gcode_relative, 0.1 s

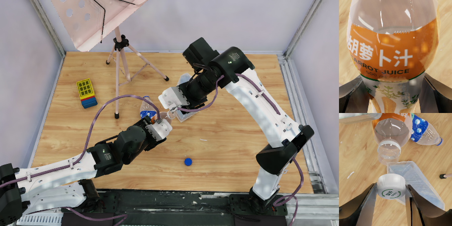R 246 -23 304, -7 57 -82, 77 55 32, 29. L 233 79 169, 78 -48 -40, -63 -63 -46, 49. Camera -164 5 960, 50 1 -86, 1 -100 -1

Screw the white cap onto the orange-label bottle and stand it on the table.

T1 G91 G1 X-0.2 Y0.1 Z-0.7 A0.0 B0.0 C0.0 S0.0
T2 G91 G1 X-0.2 Y-0.4 Z0.0 A-0.1 B-0.2 C0.0 S6.1
